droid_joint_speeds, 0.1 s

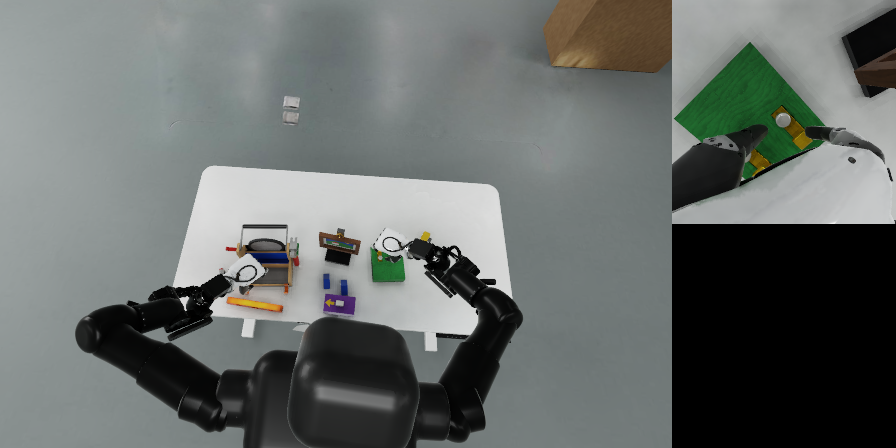R joints 67 -30 -10 63 -110 -3 17, 450 -156 70, -10 15 -98, 62 78 6, 32, tips -19 115 201, -19 172 220, -32 110 174, -53 115 167, -72 125 156. L joints -65 61 24 -105 109 13 12, 324 256 119, -13 -15 -98, 79 -61 -1, 36, tips 30 111 190, 32 182 200, 39 126 148, 60 131 142, 82 134 135. Camera 37 5 1247, 41 0 -91, 4 -100 1

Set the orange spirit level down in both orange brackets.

[0.00, 0.00, 0.00, 0.00, 0.00, 0.00, 0.00, 0.57, 0.000, 0.000, 0.000, 0.000, 0.000, 0.000, 0.000, 0.000, 0.000, 0.000, 0.000, 0.000, 0.000, 0.000, 0.000, 0.57, -0.07, 0.04, -0.09, -0.51, 0.41, 0.68, 0.51, 0.000, 0.000, 0.000, 0.000, 0.000, 0.000, 0.000, 0.000, 0.000, 0.000, 0.000, 0.000, 0.000, 0.000, 0.000]
